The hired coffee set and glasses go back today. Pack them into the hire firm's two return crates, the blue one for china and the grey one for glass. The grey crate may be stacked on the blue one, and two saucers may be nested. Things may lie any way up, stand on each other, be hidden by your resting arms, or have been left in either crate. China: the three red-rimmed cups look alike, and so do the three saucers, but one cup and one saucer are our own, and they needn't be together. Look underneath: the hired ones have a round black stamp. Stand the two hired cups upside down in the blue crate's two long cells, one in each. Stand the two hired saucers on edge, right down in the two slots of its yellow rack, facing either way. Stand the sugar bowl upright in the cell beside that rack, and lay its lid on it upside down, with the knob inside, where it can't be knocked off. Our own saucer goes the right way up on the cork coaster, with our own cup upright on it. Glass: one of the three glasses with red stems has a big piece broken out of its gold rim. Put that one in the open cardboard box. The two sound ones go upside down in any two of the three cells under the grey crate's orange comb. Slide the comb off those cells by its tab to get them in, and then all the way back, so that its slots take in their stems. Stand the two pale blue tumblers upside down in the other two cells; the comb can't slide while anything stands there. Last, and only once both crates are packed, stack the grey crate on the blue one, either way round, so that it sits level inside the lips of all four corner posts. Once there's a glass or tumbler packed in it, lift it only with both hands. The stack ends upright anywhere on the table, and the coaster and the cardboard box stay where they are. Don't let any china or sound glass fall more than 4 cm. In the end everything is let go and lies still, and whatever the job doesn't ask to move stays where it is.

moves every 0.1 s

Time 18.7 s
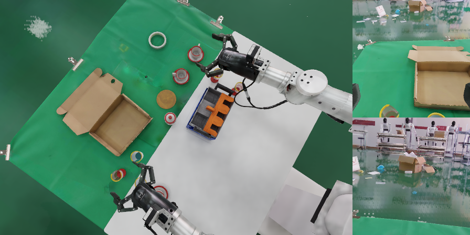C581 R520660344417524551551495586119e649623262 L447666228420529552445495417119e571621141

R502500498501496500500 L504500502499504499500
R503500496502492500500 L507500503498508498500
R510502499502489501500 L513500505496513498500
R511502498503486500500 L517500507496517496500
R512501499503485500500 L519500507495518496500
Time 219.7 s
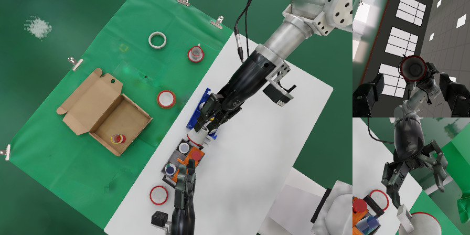C581 R517632262445557439424435508042e631592317 L508641240509486599536593510076e545613133

R509500526515492505490 L491518483489498515508
R508501525515491505490 L491517484489498515505
R507506520515490505490 L492517484489499516507
R505510517515490505490 L493517484489500516505
R505517510514489503490 L492517484490500515507
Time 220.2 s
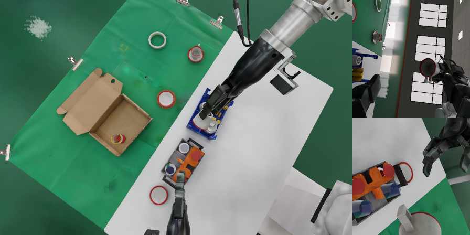C581 R521636274450570449433431472042e630588319 L503651231507510599505599490085e545605123

R503521506514489503490 L492518484490501515505
R501525502514488503490 L492518483489501515507e496482485
R501526499514487503490 L491517483489502515505e497481485
R501526497513487503490 L494519484489503514507
R501527497513487502490 L492517484489503514505
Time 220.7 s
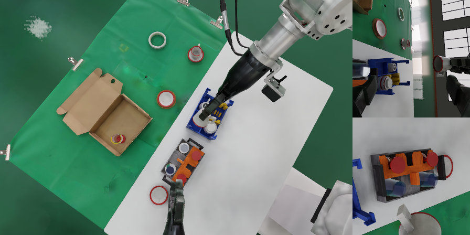C581 R522650276456580458446440441042e625590319 L499661223505531595477593471092e544597116

R501527498513487502490 L492517484489504514507
R501526497513486502490 L492517484489505515505
R501526498512486501490 L491517484489505514507
R501526497512485501490 L492516484489505514505
R501528499512485500490 L492516484489506514507
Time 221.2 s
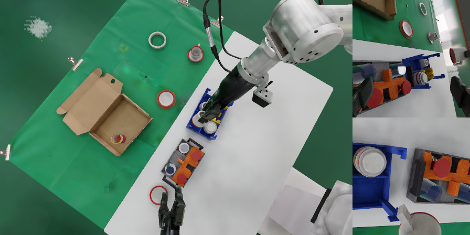C581 R522664276464588469466456417042e618593317 L495670215502550586451576457099e542590112

R502528498511485500490 L493516484489507513505
R502527500511486499490 L491516485489507513506
R501527500511486499490 L492517485489508513500
R501528499511485499490 L493517485488509512500
R502528499511485498490 L492516485488509511500
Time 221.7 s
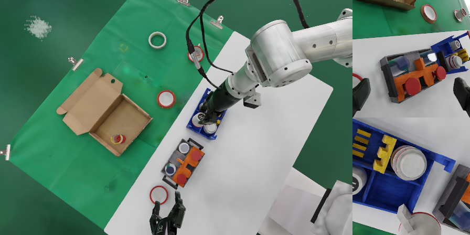C581 R523679277472594480491476403042e610595314 L491679207500568573429552452104e538584111

R501528499510484498490 L492515486489509511500
R502528499510484498490 L492516485489509511500
R502528500510485497490 L492516486489510510500
R502528499509484497490 L492516486489511510500
R501529501509486497490 L491515486489511510505
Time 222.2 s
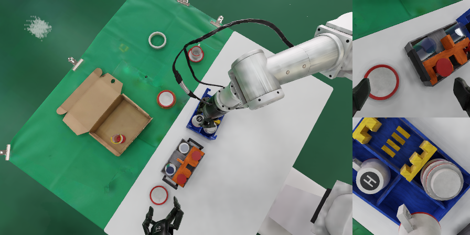C581 R524694278480598491519495402042e602598310 L487689198497582558413526459105e533581112

R502530500508488497490e488517481 L492515487489511509505
R501518498504493498490e496517484 L495508494494506505500
R504516495 L495507494494506504500
R500516499 L494512489491509506500
R502515498500499500490 L495508494494507504500
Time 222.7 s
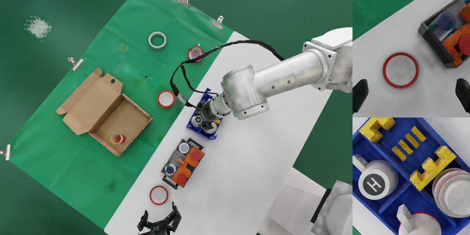C581 R524703278483598495527500404042e600604304 L484695193495589545405510470108e530581114

R502508498 L497506496495506503500
R501503498e502507494 L496508493495505504500
Re501507493 L498506497496505503500
R501501497 L499506497496504502500
L498504498497503502500
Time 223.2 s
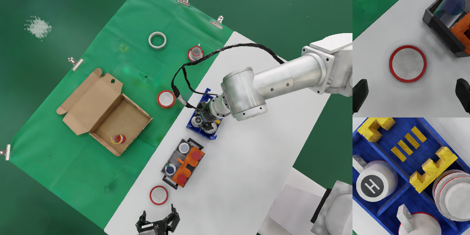C581 R524704278483598495527500404042e600606303 L482698190494592538403503477108e529583116

L499504497497503502500
L499505497497504502500
L500505498497503501500
L500503498
hold
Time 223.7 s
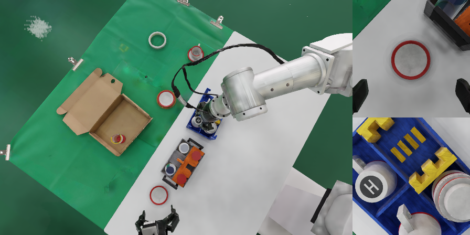C581 R525704278483598495528500404042e600606302 L481700188493594534402499482108e528584117

hold
hold
R500504500500500499490
R500508500
R500509500
R501509500
